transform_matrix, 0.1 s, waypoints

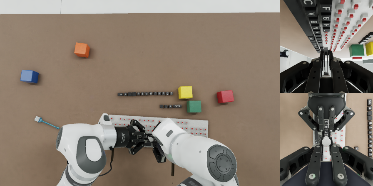R 367 -38 149, 2 35 -94, 100 -6 0, 15. L 367 -27 77, -6 -82 -58, 100 -7 0, 14. Camera 457 4 867, 11 0 -99, -1 -100 0
right matrix: 0.059 0.998 0.021 0.367 0.935 -0.063 0.349 -0.038 0.349 -0.001 -0.937 0.149; gripper: 0.015
left matrix: 0.039 0.997 -0.060 0.367 0.575 -0.072 -0.815 -0.027 -0.817 -0.003 -0.576 0.077; gripper: 0.014

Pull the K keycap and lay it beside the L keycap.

right matrix: 0.066 0.998 0.023 0.367 0.935 -0.070 0.349 -0.038 0.349 -0.002 -0.937 0.149; gripper: 0.000
left matrix: 0.040 0.998 -0.055 0.367 0.574 -0.068 -0.816 -0.028 -0.818 0.001 -0.575 0.078; gripper: 0.000
